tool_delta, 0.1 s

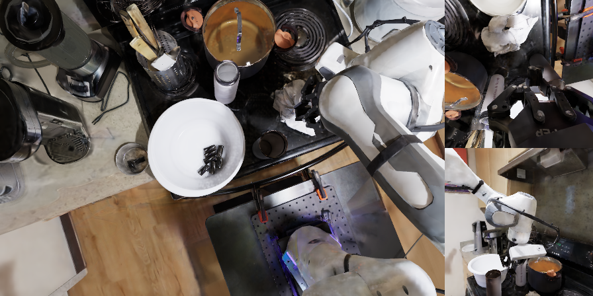R 201 686 138, -30 95 -12, 11 -9 -99, 27. Camera 916, 0 100 7, 100 0 0

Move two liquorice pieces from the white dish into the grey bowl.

R580475501506500503473
